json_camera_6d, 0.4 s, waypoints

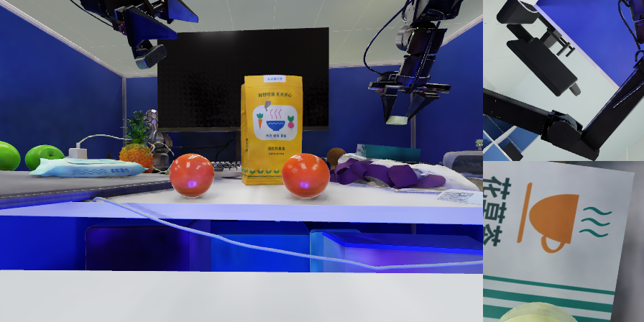R 392 -110 554, 0 86 51, 98 10 -16, 43. L -112 -256 410, 94 34 -6, 30 -72 63, 87. Camera 66, -1 -100 -1
{"right": {"position": [0.392, -0.110, 0.554], "rotation": [0.185, -0.504, 0.844, 0.983, 0.098, -0.157], "gripper": 0.043}, "left": {"position": [-0.112, -0.256, 0.410], "rotation": [-0.169, 0.611, 0.774, 0.298, -0.717, 0.631], "gripper": 0.087}}

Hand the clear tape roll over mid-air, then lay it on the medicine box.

{"right": {"position": [0.389, -0.079, 0.578], "rotation": [0.189, -0.508, 0.841, 0.982, 0.105, -0.157], "gripper": 0.000}, "left": {"position": [-0.112, -0.259, 0.409], "rotation": [-0.159, 0.615, 0.773, 0.290, -0.719, 0.632], "gripper": 0.088}}
